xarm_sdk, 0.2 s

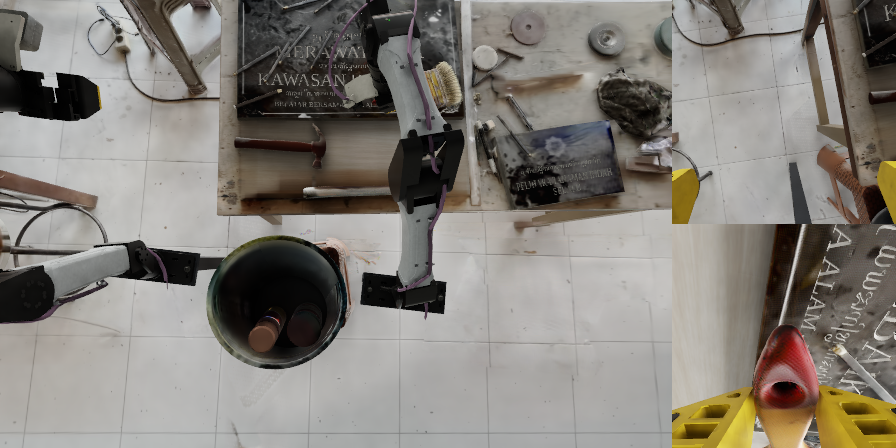R 465 -214 91, 9 -27 -96, 94 35 -2, 30. L 276 349 317, 45 -2 -89, -1 -100 2, 94. Camera 59 -98 817, 12 -3 -99, 11 -99 4
right.set_servo_cartesian([465.2, -213.9, 90.7, -179.1, 16.6, 110.7])
right.set_gripper_position(267)
left.set_servo_cartesian([276.4, 349.4, 316.9, 178.8, -27.0, 0.0])
left.set_gripper_position(847)

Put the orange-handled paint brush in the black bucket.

right.set_servo_cartesian([464.6, -214.0, 96.7, -179.4, 16.7, 110.5])
right.set_gripper_position(0)
left.set_gripper_position(850)
